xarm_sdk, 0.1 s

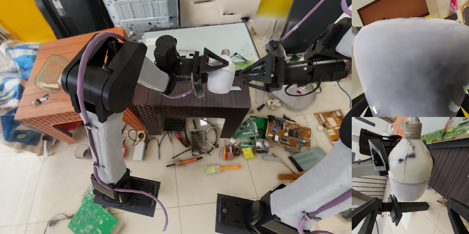R 362 -128 144, 7 92 -39, 38 -39 -84, 90. L 401 -57 132, 2 -100 1, 36 -1 -93, 78. Camera 48 -6 512, 40 15 -91, 18 -98 -9
right.set_servo_cartesian([361.9, -127.7, 144.2, -115.0, -22.4, 5.4])
right.set_gripper_position(850)
left.set_servo_cartesian([401.1, -56.9, 132.5, -89.1, 21.2, -178.7])
left.set_gripper_position(744)

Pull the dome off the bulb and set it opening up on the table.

right.set_servo_cartesian([359.0, -122.0, 145.6, -111.8, -20.8, 4.3])
left.set_servo_cartesian([402.8, -60.0, 141.2, -88.3, 22.8, -178.3])
left.set_gripper_position(549)
